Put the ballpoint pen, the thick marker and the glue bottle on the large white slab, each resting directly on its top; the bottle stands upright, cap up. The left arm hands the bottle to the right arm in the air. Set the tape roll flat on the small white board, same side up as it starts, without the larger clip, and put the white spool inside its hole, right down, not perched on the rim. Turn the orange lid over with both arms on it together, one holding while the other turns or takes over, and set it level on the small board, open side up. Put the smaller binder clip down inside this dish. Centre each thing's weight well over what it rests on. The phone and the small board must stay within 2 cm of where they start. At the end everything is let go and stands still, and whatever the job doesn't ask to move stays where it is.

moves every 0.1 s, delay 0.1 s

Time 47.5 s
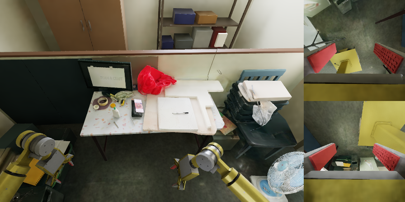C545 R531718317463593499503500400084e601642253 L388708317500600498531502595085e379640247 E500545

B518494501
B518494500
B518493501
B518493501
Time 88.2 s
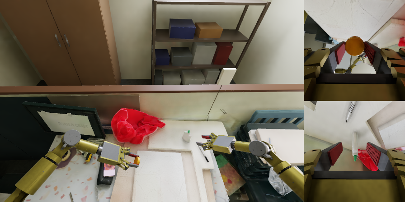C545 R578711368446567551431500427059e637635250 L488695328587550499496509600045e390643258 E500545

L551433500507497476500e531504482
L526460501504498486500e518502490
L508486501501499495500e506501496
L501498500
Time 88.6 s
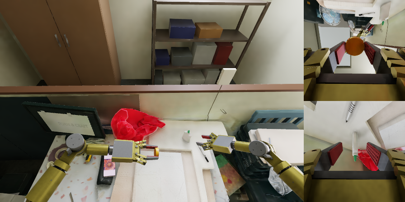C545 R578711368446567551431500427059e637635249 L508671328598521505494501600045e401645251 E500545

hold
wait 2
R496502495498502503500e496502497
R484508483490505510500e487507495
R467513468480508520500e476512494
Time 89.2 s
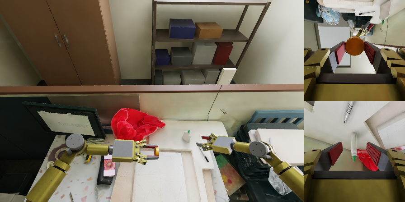C545 R576712365444567549430494428059e635636249 L508670328598520505494501600045e402645251 E500545

R448509456473511529500e465515491
R431496447468511536500e456516487
R419476445466510542500e450515486
R417453450467509545500e447512484
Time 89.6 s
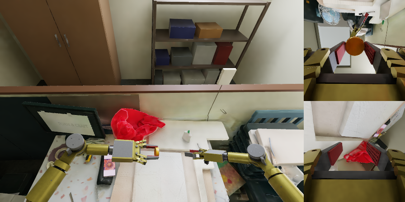C545 R551713345421551533439435455059e619642245 L508670328598520505494501600045e402645251 E500545

R425435457471506546500e447508484
R441427467476505545500e450504487
R460429478482504539500e457501488
R477443486488503530500e467499491
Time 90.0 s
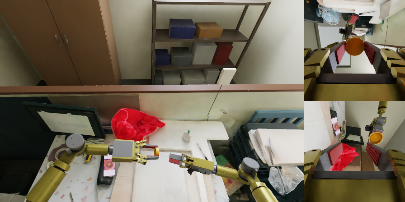C545 R522684328404501529497400493059e599645239 L508670328598520505494501600045e402645251 E500545

R489466493494502518500e480499495
R497488498498501506500e493499498
hold
hold
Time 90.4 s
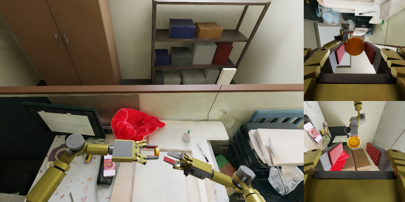C545 R517672325407481531520402501059e591644237 L508670328598520505494501600045e402645251 E500545

hold
hold
R495500502
R489499503
R488498503
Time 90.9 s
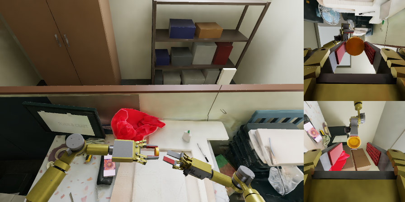C545 R516672326407481532520402501059e590644237 L508670328598520505494501600045e401645251 E500545

R488498503499499500500e508501502 Le487500503
R488498503e512502501 Le484500503
R489499501 L499502499
R489499502
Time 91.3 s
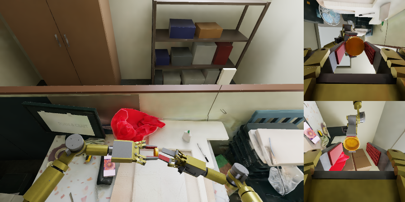C545 R510670328407481531521402502059e591645238 L507671328598521505494501600045e398645251 E500545

R489498503
R492498503e508501502
R495498502e513502501 Le487500503
R497501499501499500495 Le488500502
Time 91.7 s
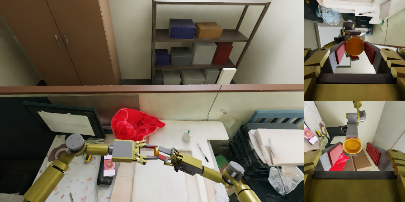C545 R506669329407481531521402503059e591645239 L508670328598520506494501600045e398645252 E500545

R499500499501500500495
R500500500500500500492
R501500500500500500492
R501500500500500500492
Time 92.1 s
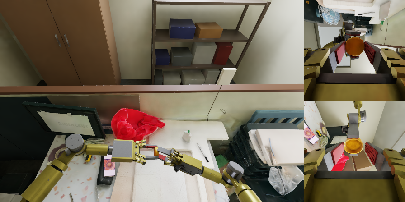C545 R506670329407481531521402502051e593645239 L508671328598521506494501600045e396644252 E500545

R500500500500500500492
R500500500500500500492
R500500500500500500492
R500500500500500500495
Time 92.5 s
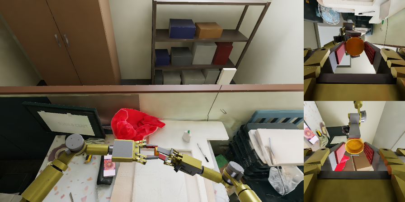C545 R506670329407481531521402502045e593645239 L508670328598520506494501600045e396644253 E500545

R500500500500500500506
hold
hold
hold
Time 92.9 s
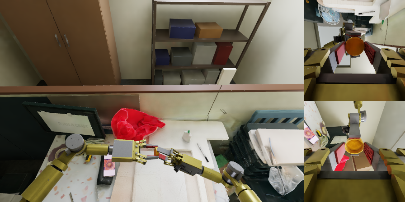C545 R506670329407481531521402502045e593645239 L508670328598520506494501600045e396644253 E500545

hold
L500500500500500500519
L500500500500500500519
L500500500500500500515
hold
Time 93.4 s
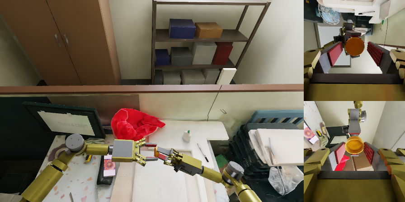C545 R506670329407481531521402502045e593645239 L508670328598520506494501600061e395644253 E500545

hold
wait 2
L497495499
L493491499
L491490499
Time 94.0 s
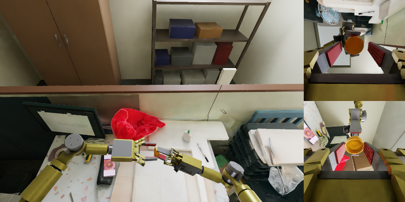C545 R506670329407481531521402502045e593645239 L507669329598520506494501600063e395644252 E500545

Re511501499 L491490499
Re513501499 L492490499
R500501498 L493491499
L493492500
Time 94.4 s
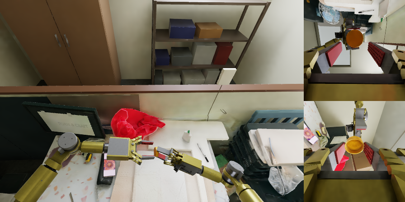C545 R506669329407481531521402502045e595645239 L503664328598520506494501600063e392644252 E500545

L494493500
L495494499
Re513501500 L496495499
R502498499e515501498 L497496500
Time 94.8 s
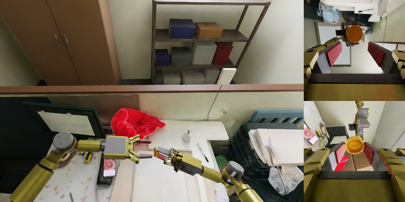C545 R506669329407480531521402502045e596645239 L501661328598521506494501600063e390644251 E500545

R503497498 L497497500
R502495499 L498498500
R502495499 L498498500
R502496500 L498498500
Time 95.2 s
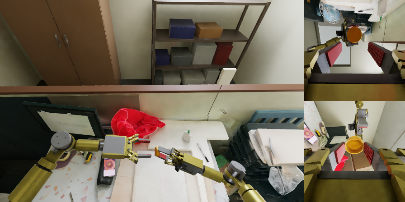C545 R507668329407481531521402501045e599645238 L500660328598521506494501600063e390644251 E500545

R502496500 L499498499
R502496500e512500498 L499498499
R501497499e512500498
R501498498 L499499500
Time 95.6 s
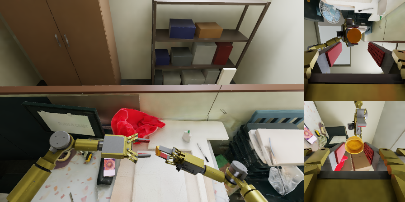C545 R508666329407481531521402502045e601645237 L499659328598520506494501600063e389644251 E500545

R501497500 L499499500
R501497500 L499499500
R501497499 L499499500
R500497500 L499499500
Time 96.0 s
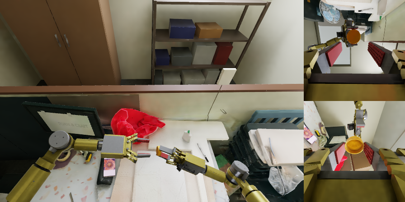C545 R509665328407481531521402501045e602645236 L499659328598521506494501600063e389644251 E500545

R500498500 L499499500
R501497500 L499499500
R501497500 L499499500
R500498499 L499499500
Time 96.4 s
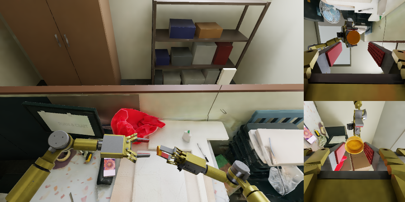C545 R509664328407481531521402501045e603645236 L499659328598521506494501600063e389644251 E500545

R500497499
R501497500e509500499 L499499499
R501497500e509500500
hold
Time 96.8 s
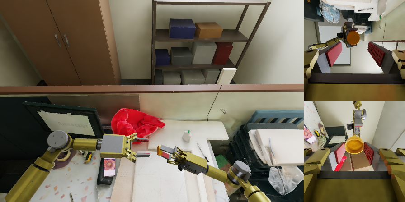C545 R510663328407481531521402502045e604645235 L498658328598520506494501600063e388644251 E500545

hold
hold
hold
hold
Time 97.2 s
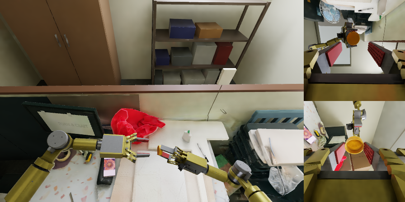C545 R510663328407481531521402502045e605645235 L498658328598521506494501600063e388644251 E500545

hold
hold
hold
L491511506499498503500e497500500
L465543519494494511500e491498501
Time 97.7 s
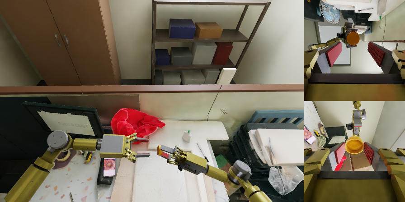C545 R510663328407481531521402502045e605645235 L497659328598521506493501600063e387644251 E500545

L427579534488488521500e482496504
L384603542482482529500e474493506
L343610538478476533500e470490507
L402560519488485519500e482494503
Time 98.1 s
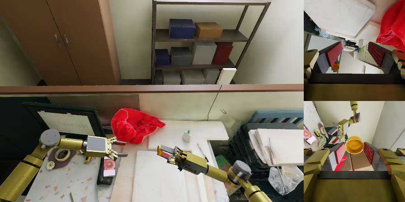C545 R510663328407481531521402502045e605645235 L458696343581557517469516593063e380642253 E500545

L385552508486482519500e480492504
L310571498476468530500e470487506
L376538495486480519500e480491504
L381522481486479516500e481490505
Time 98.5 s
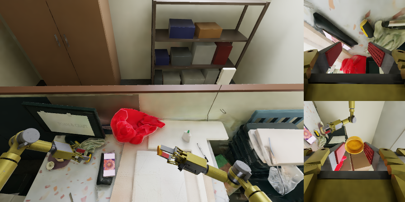C545 R509663328407481531521402502045e605645235 L397722346548586520433520571063e369638254 E500545

L324524457478465524500e474486506
L391508471488479515500e483491503
L412498467490481511500e485491503
L385495445485472515500e481488503
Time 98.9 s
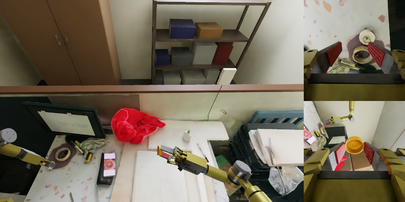C545 R510663328407481531521402502045e605645235 L344729334517598511408512537063e361634256 E500545

L404489449488476513500e483489502
L449492469494487507500e491494501
L482496489498495502500e497498500
L498499499
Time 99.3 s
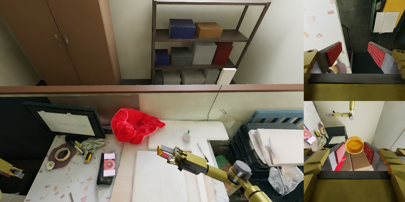C545 R510663328407481531521402502045e605645235 L310726317500600500400500509063e356630257 E500545

hold
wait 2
R497502498501499499500e500500500
R488506492503497497500e498500504
R478511485506494494500e496500507
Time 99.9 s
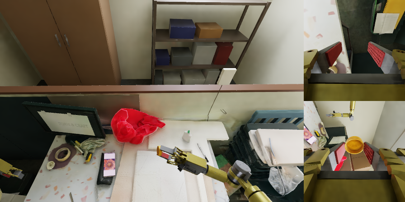C545 R508664327406482530520402501045e605645236 L311726317501600499400501509063e356630257 E500545

R470515478510490491500e494500513
R464520471513487489500e492499517
R462525465516484487500e491499520
R463530461519482486500e490498523
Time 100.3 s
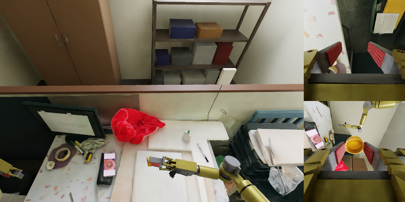C545 R495673316401494512504401486045e603645242 L311726317501600499400501509063e356630257 E500545

R467535460522480485500e488496525
R473539461524478484500e486495527
R481542465527476484500e485493529
R490545471529475485500e485492529
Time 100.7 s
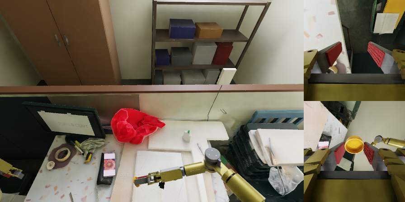C545 R482690299404520482491413452045e598644252 L311726317501600499400501509063e356630257 E500545

R499546480530474485500e485491529
R508545491531474485500e484489528
R514542503531474486500e485489526
R517537513530474486500e484487525
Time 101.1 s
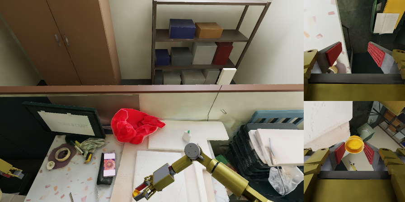C545 R483711292425555464501446416045e592640264 L311726317501600499400501509063e356630257 E500545

R520530523528476487500e485487523
R520523529526478488500e487488520
R519517533524480489500e488488518
R516511533520482491500e489489515
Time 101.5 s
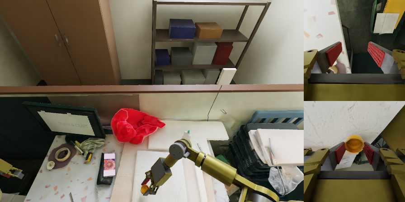C545 R492724302452583471527483405045e586635274 L311726317501600499400501509063e356630257 E500545

R513506529516486492500e491491512
R508502523512490494500e494494508
R504500513507494497500e497496505
R501500504e499499501
